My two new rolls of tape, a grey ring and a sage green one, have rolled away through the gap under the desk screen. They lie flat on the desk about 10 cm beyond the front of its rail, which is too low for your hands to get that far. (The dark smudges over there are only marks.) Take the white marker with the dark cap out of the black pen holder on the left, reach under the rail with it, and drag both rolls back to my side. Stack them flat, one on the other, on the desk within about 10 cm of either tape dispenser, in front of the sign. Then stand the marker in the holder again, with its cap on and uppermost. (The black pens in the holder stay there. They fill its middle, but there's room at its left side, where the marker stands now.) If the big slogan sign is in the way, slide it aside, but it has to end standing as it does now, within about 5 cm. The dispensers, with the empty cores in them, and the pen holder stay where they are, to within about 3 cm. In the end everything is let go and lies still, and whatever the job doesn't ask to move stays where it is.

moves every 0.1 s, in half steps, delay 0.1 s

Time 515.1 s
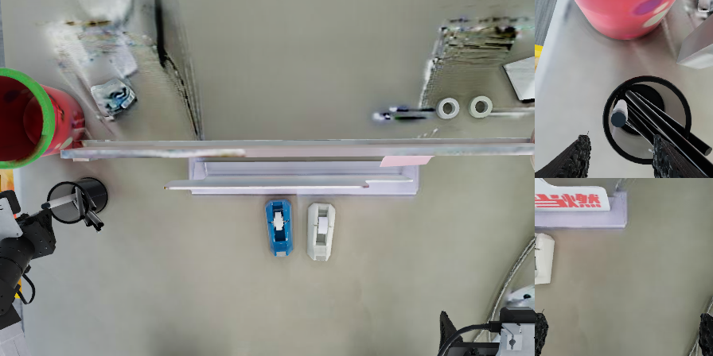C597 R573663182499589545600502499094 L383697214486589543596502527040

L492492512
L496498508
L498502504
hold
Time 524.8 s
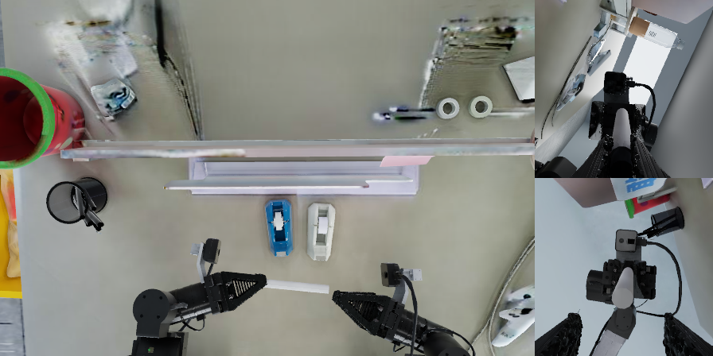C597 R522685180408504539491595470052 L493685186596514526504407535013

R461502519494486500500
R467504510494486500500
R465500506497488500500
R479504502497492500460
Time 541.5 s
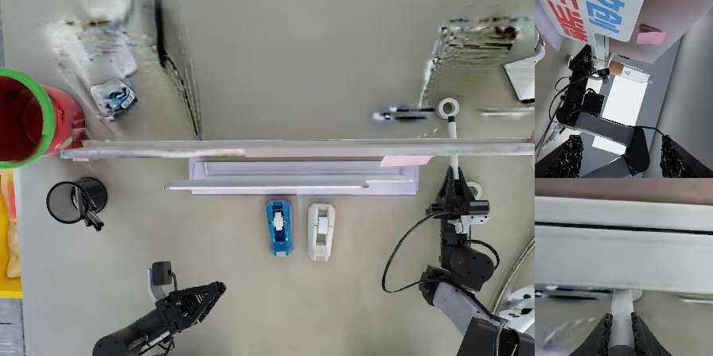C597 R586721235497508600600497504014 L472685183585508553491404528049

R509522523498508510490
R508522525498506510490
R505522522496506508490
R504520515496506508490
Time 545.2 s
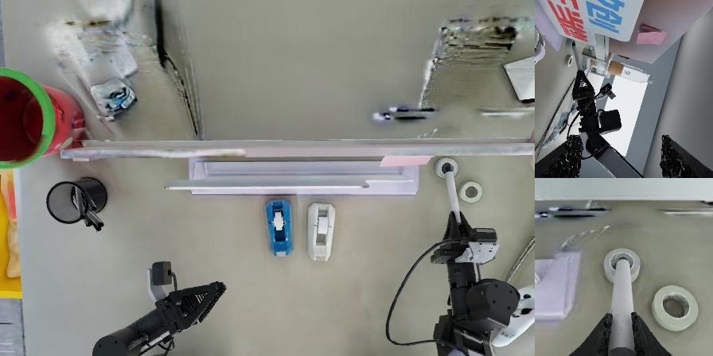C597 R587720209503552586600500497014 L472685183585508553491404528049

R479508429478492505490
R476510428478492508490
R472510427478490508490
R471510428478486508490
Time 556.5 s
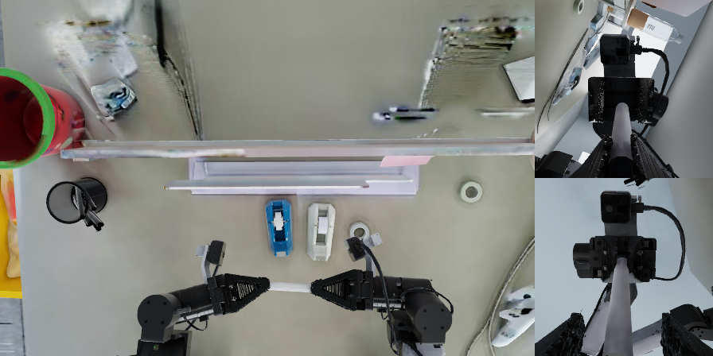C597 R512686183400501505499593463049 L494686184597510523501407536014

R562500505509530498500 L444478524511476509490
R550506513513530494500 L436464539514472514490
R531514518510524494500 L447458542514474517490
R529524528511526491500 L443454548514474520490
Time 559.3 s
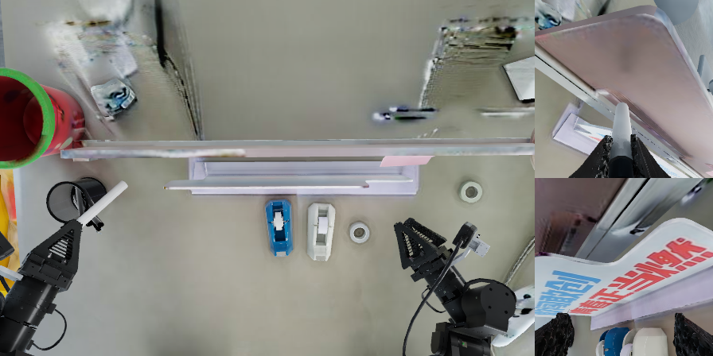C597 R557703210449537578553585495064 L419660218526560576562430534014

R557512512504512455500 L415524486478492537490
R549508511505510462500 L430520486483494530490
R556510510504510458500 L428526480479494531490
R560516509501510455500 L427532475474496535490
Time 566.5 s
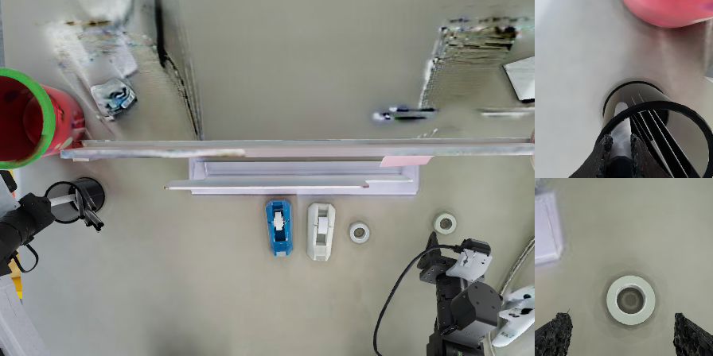C597 R585725197517575564597500475064 L379711218491597524584494554013

R518544534485502504500 L499508498
R514528532490502503500 L499508498
R512522524494502502500 L499504498
R513522518494502502500 L499504498
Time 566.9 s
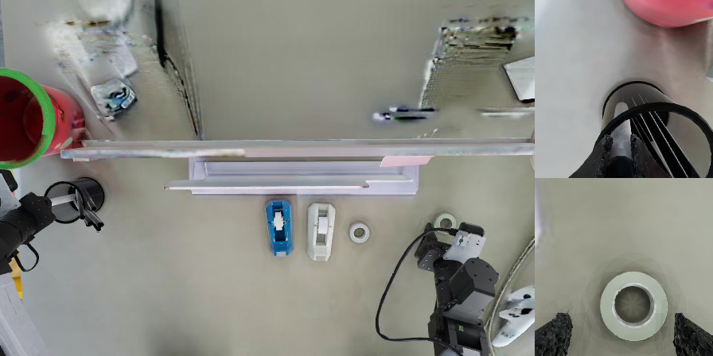C597 R586734200515581557597500475064 L379712218492597523584494554013

R511524517494502502500 L499502498500498500514
R513522518494502502500 L499502498500498500505
R512514521 L499502498500498500505
R513506518 L500500497
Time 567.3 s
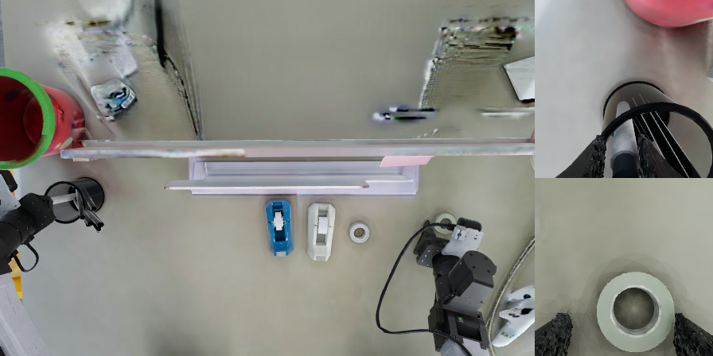C597 R586737200514583554597500475064 L379712217491597523584494554021

R512502514 L503498497
R512504514 L503496497
R510504512 L502490499501500502512
R510504512 L502484499501500502512
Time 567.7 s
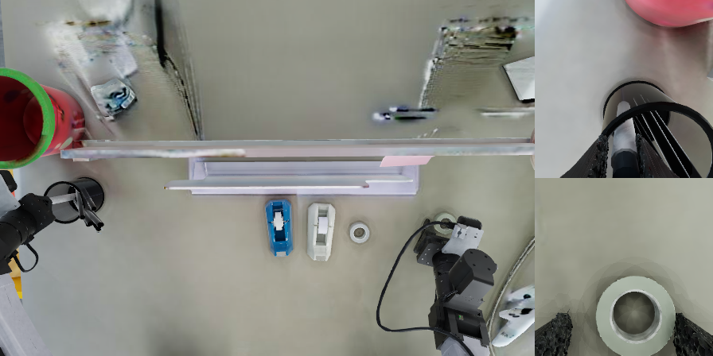C597 R586737201514583554597500475064 L379712217491597523584494554022

R509504511 L503462497507500505510
R507504505 L503438495511500507500
L510414487516500510505
L516392476517500511500
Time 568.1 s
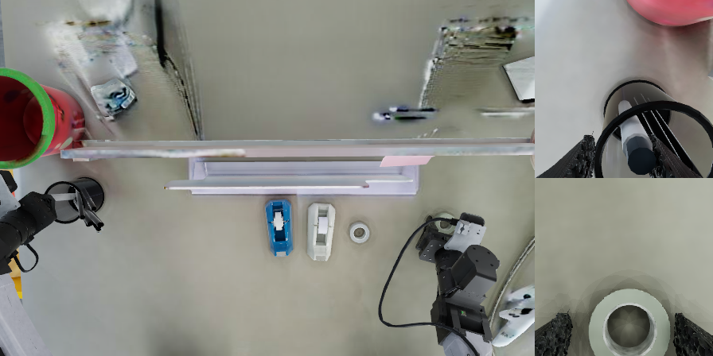C597 R587738202515583553596500474064 L379711217491597523584495554035

L527378461520500512500
L529380457520500512500
L531400456517500511500
L519430473515500508500
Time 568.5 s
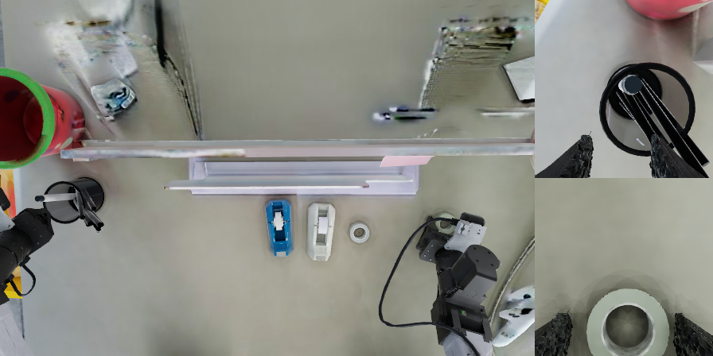C597 R588738202515583553596500473064 L382699211488595528584495554037

L516444479511500507500
L514450483511500507500
L516446479511500507500
L518440477512500508500
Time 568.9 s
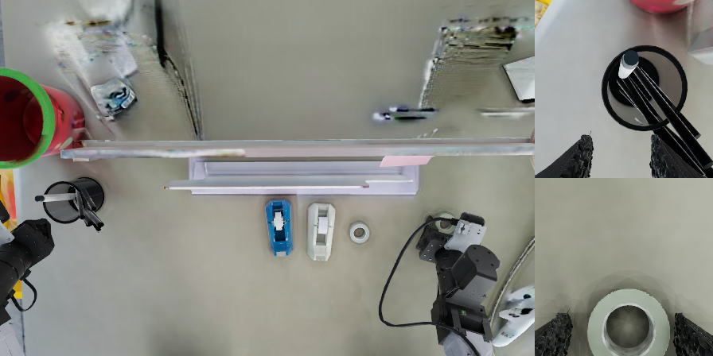C597 R588738202515583553596500474064 L384696207487595529584495554037

L514438480514500507500
L513444481512500508500
L514450483511500507500
L514454483510500505500
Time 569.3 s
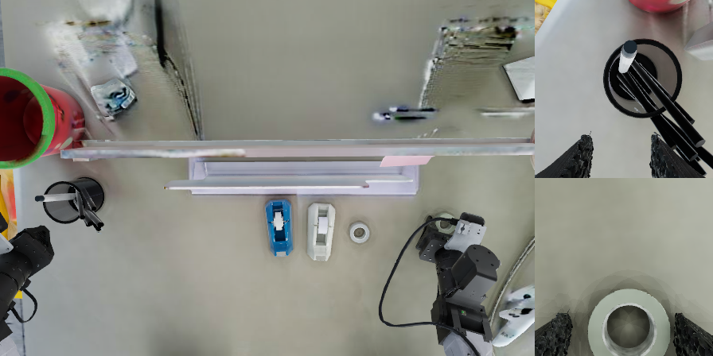C597 R587738202515583553596500474064 L386692205486594531584495554037

L514452483510500505500
L514456486510500505500
L512460487510500505500
L509462489510500505500
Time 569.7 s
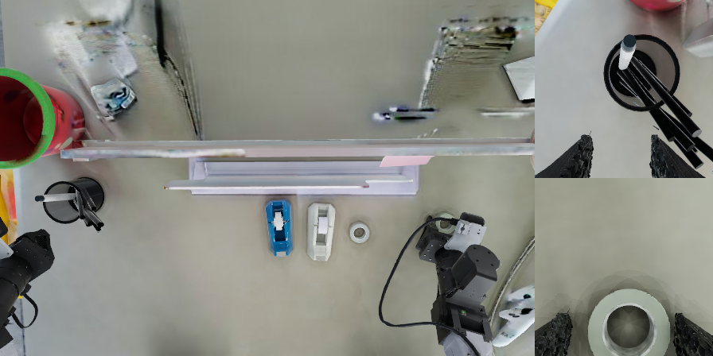C597 R587738202515583553596500474064 L387690204486594531584495554037

L509464492510500505500
L508464494510500505500
L508464494510500505500
L505466496510500505500
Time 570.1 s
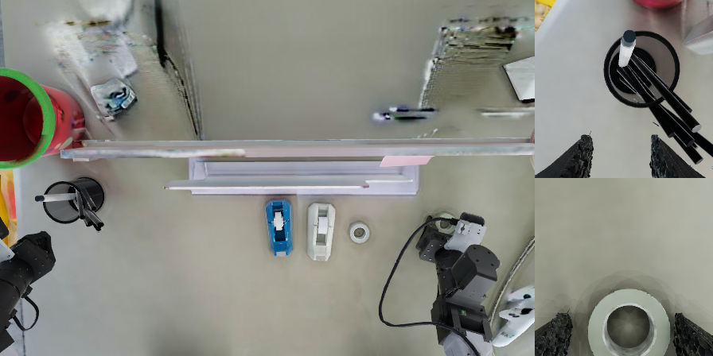C597 R587738202515583553596500474064 L387690203485594531584495554037

L503476500505500503500
L503492503
L501504504
L501504504
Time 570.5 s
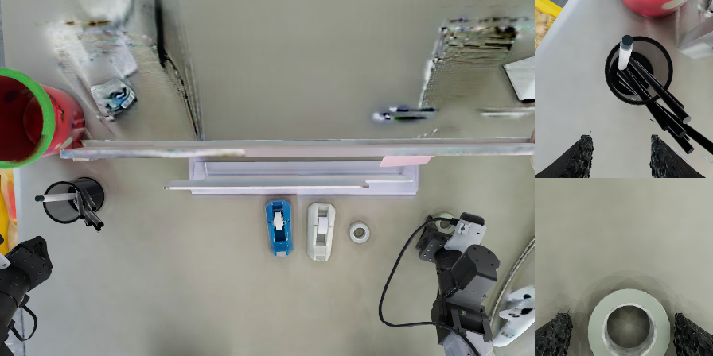C597 R587738202515583553596500474064 L388685202483592535584495554037

L501504504
L501504504
L500504503
L500504503
L500504503
L500504503
L500504503
L500504503
R500500500500500500460 L498504504
R500500500500500500460 L497504503
R500500500500500500460 L498504501
R500500500500500500460
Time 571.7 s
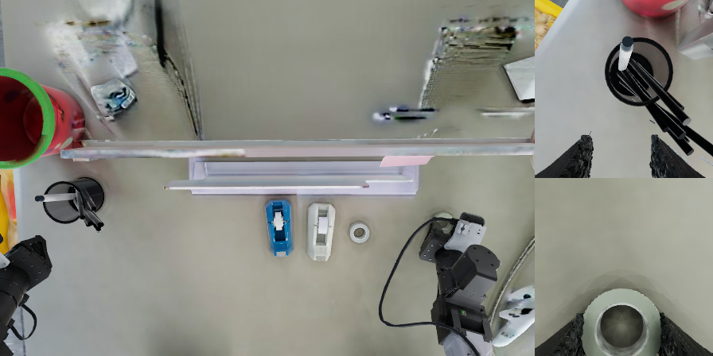C597 R587738202515583553596500474044 L388685203483592534584495554037

R500500500500500500460
R500498500500500500460
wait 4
R495472497
R489444496500496500490
R464434486506488500490
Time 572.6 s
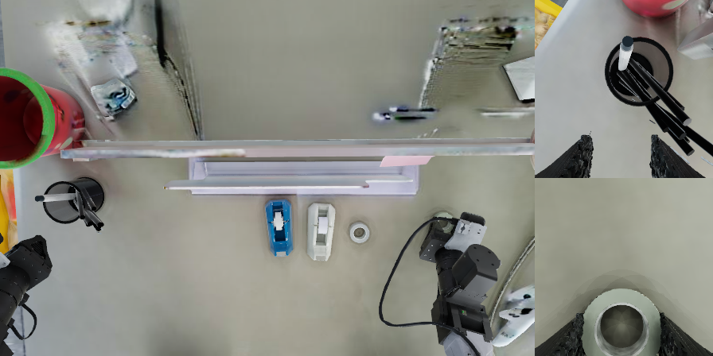C597 R588737203514583553596500474044 L387686203483592534584495554037

R438428476511480501490
R423444465510476502490
R408470452505470503490
R405484444501468504490
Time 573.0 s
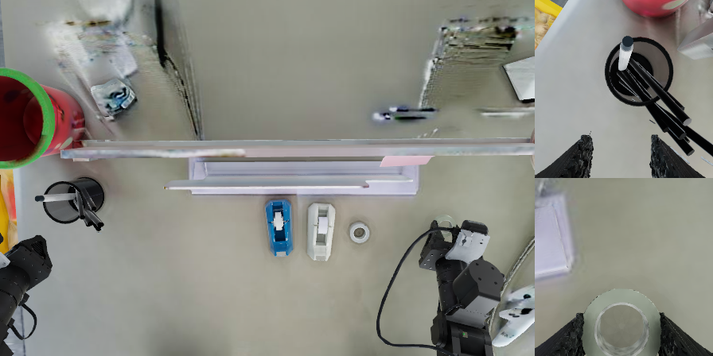C597 R582724203511578562598502480044 L387686203483592534584495554037

R405484444503468503490
R429488456501474502490
R428488458503476500490
R426490455503474500490
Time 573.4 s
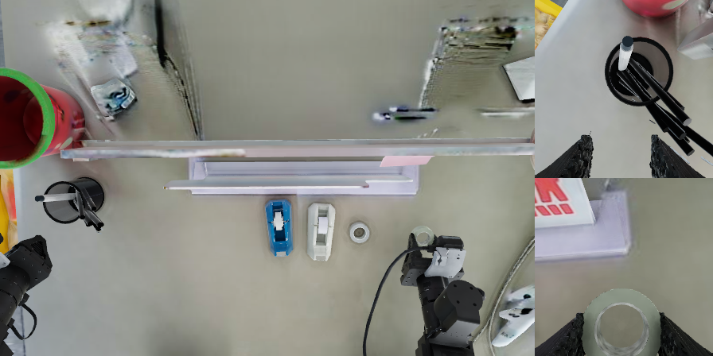C597 R570719199502574567600504493044 L387686203483592534584495554037

R412488449506470500490
R410492446506474500490
R414504447503480500490
R425516451498488501490
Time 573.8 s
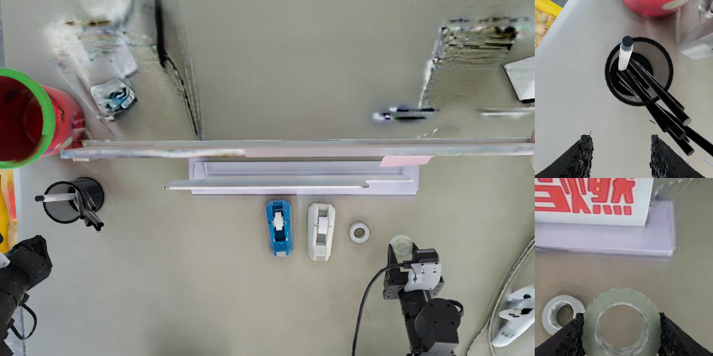C597 R556715194491570571600504509044 L387686203483592534584495554037

R459520461
R477522467496506498490
R483522470497508497490
R478524471497506497490
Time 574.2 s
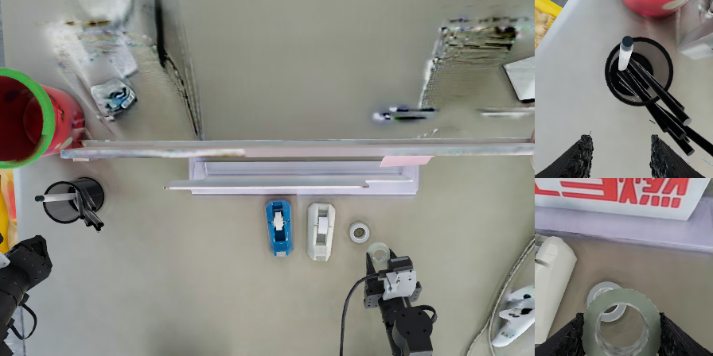C597 R547716190486570570599505515044 L387686203483592534584495554037

R484518474499506498490
R492512481502508499490
R493512482503508497490
R491512484503508497490
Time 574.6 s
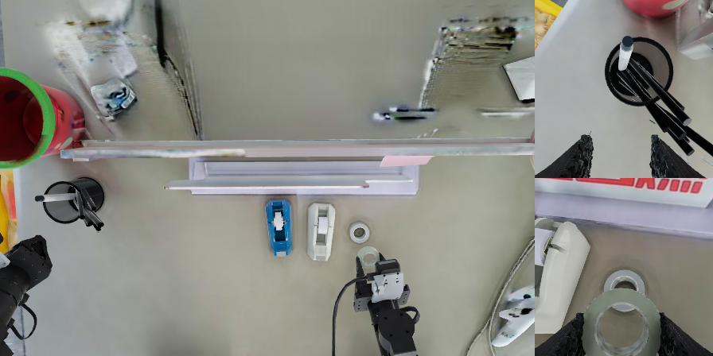C597 R543719188486572568599505515044 L387686203483592534584495554037

R491508486504508499490
R491506489504508499490
R497506490504506499490
R502508490504506499490
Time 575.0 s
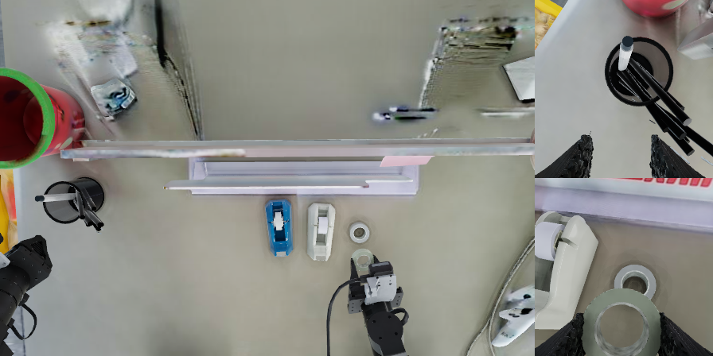C597 R540719187486572568599505515044 L387686203483592534584495554037

R506508492504506499490
R506506492504506499490
R505504493504504499490
R505504493503504497490
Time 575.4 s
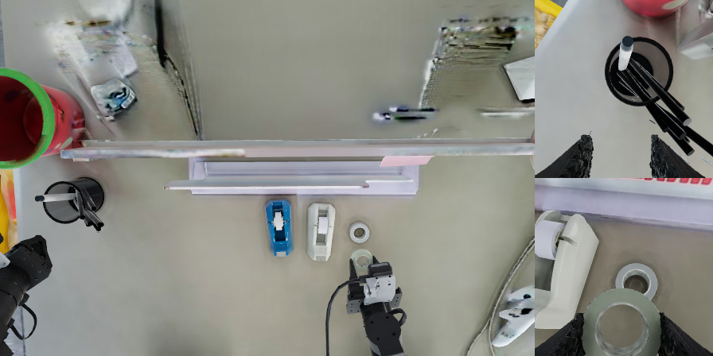C597 R540720186487572568599505514044 L387686203483592534584495554037

R503502495
R503496500
R503494500
hold
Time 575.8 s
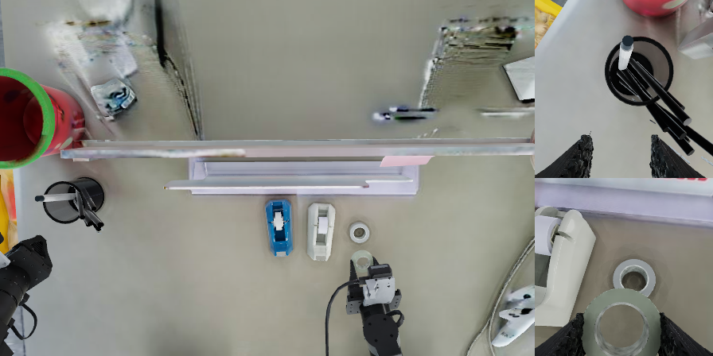C597 R541721185488571569599504513044 L388686202484592534584495554037

hold
hold
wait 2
R501518520493502498490
R503528537486504496490
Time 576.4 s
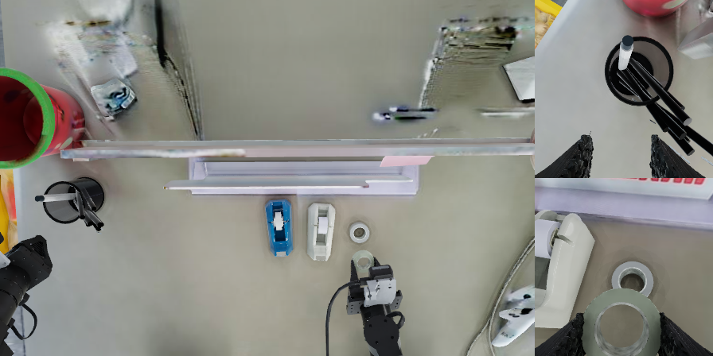C597 R541720186489571570599504512044 L388686202484593534584495554037

R502528540486504496490
R499512548490504498490
R497498552496504501490
R497502552494504500490
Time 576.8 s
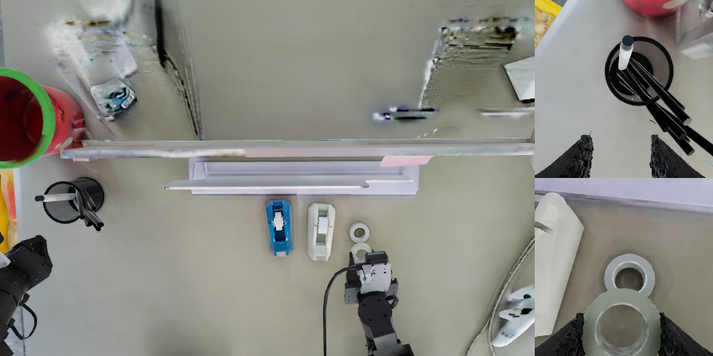C597 R541726189492577563599501510044 L388686202484593534584495554037

R499508543494504500490
R500504531
R501504526496502501490
R501504526496502501490
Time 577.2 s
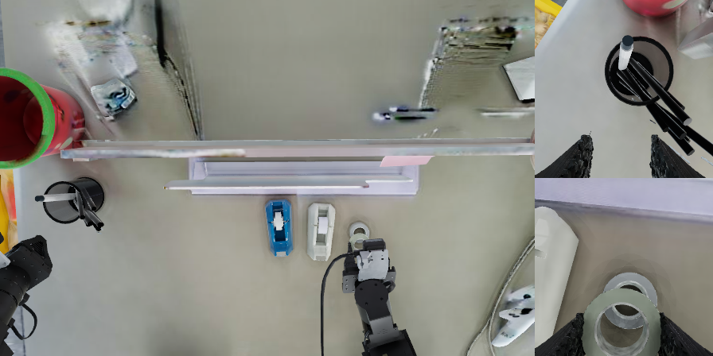C597 R540728192494579561600500509044 L388686202484593534584495554037

R501508526494502500490
R499512524493502501490
R501514523493502501490
R501510520
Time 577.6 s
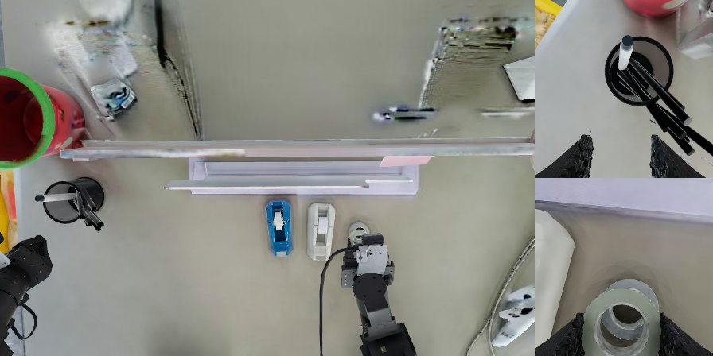C597 R540730194495581559600500509044 L388686202484593534584495554037

R501504517
R500498516
R500498516
R499498517
R499498517
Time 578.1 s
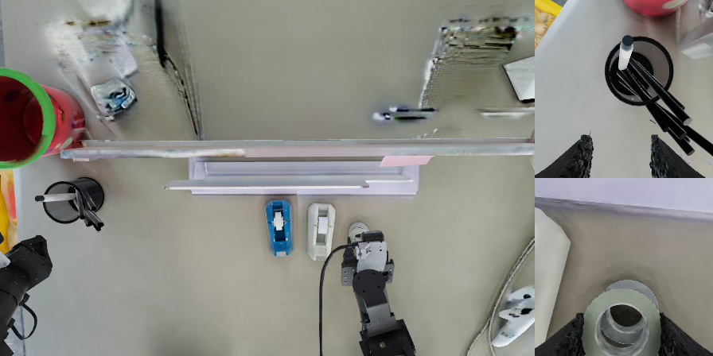C597 R541731195496582558600499508044 L388686202484593534584495554037

R498498513
R498502504
hold
R499504498
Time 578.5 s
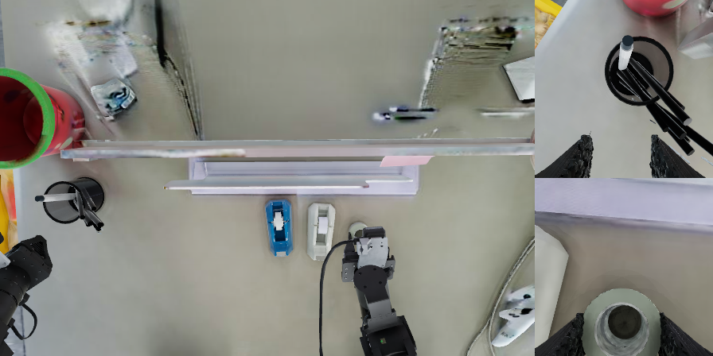C597 R541731197496581558600500507044 L388686202484593534584495554037

hold
hold
hold
hold
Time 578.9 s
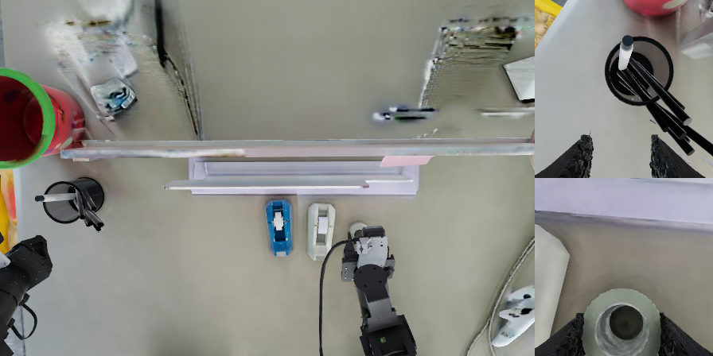C597 R541731197495582558600500508044 L388686202484593534584495554037

hold
R502506496496500498490
R503512495
R504518492493500498490
R505522490492500496490
R504516492495500497515
R504510492496500498515
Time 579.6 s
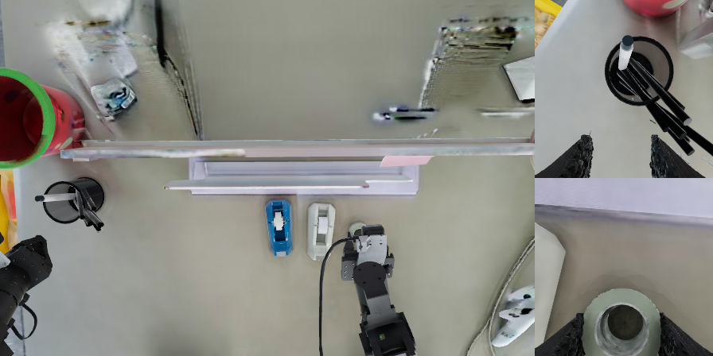C597 R541733197496583556600500507044 L388686202484593534584495554037

R503504495499500498513
R503504495
R503504495
R503504495
R502476487508498501500
R503448479517498504500
R504424468528498508500
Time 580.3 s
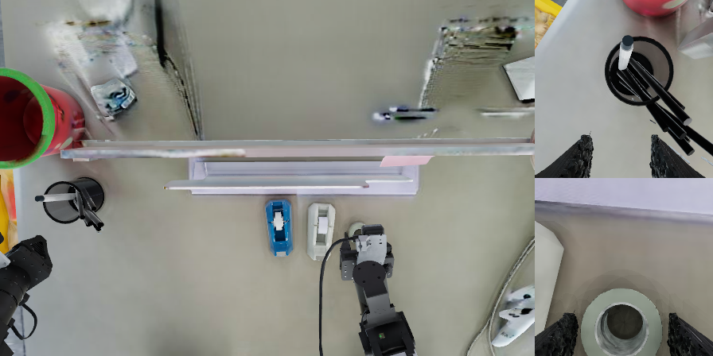C597 R541732196496583556600500507057 L388686202484593534584495554037

R502412459535496510500
R502422446535494510500
R502430441536494509500
R500434438537494510500
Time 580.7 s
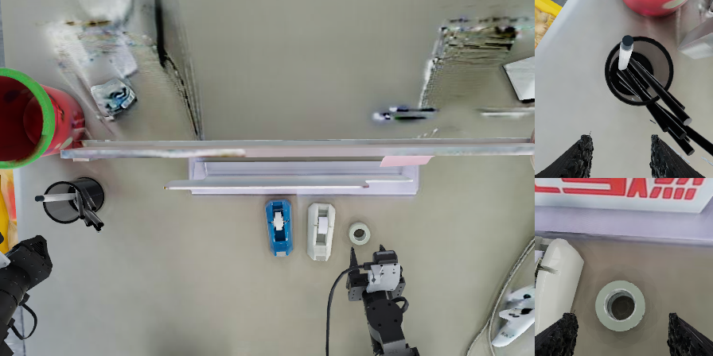C597 R542718191491570571600505508057 L388686202484593534584495554037

R497432437537492510500
R499458456525496505500
R502488475511498501500
R504516486
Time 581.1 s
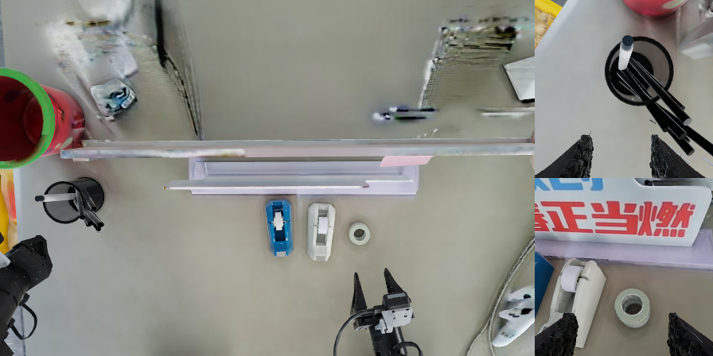C597 R542705184483552584599510513057 L388686202484593534584495554037

R504524489495500494500
R502522490496500495500
R502518490
R502516493
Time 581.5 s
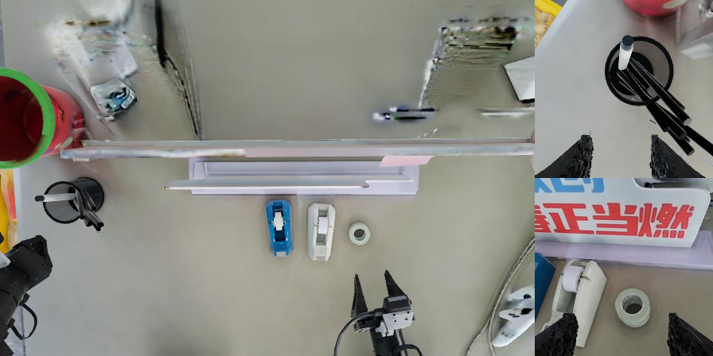C597 R542706183483552584599510513057 L388686202484593534584495554037

R502508496
hold
hold
hold
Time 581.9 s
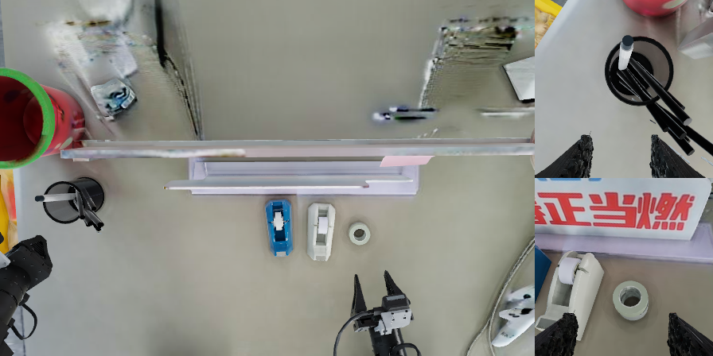C597 R542707183484553583599509513057 L388686202484593534584495554037

hold
hold
hold
hold
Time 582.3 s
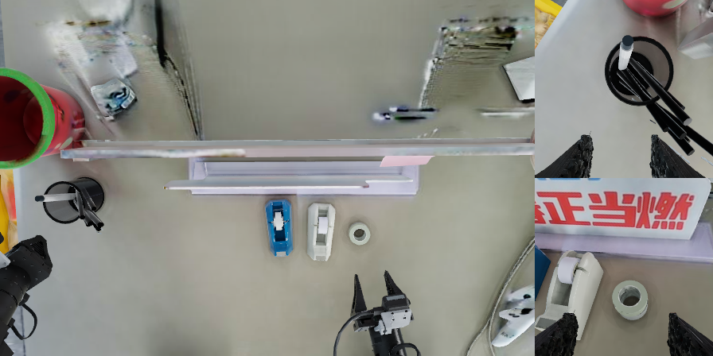C597 R542708182485554583599509513057 L388686202484593534584495554037

hold
hold
hold
hold
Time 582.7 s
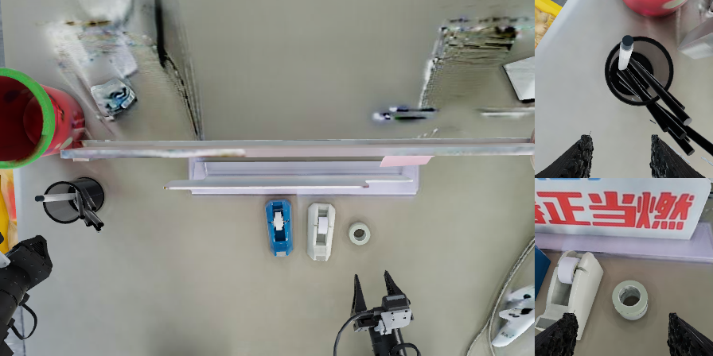C597 R542708182485554583599509513057 L388686202484593534584495554037

hold
hold
hold
hold
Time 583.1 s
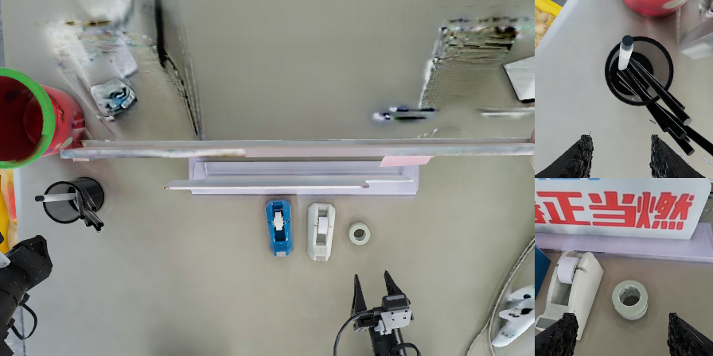C597 R542708182485554583599509513057 L388686202484593534584495554037

done
